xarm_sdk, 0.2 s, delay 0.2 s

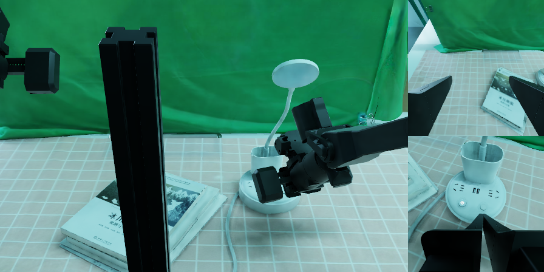R 418 -175 71, 59 17 -79, 29 -96 0, 0. L 354 297 335, 77 -2 -64, -2 -100 1, 86. Camera -285 5 638, 85 -1 -53, -1 -100 0
right.set_servo_cartesian([418.4, -175.4, 71.2, 179.7, -37.7, 17.0])
right.set_gripper_position(0)
left.set_servo_cartesian([353.7, 297.1, 334.7, 179.2, -50.5, -0.6])
left.set_gripper_position(850)

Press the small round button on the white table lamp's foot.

right.set_servo_cartesian([437.0, -173.3, 67.6, 179.5, -37.6, 17.1])
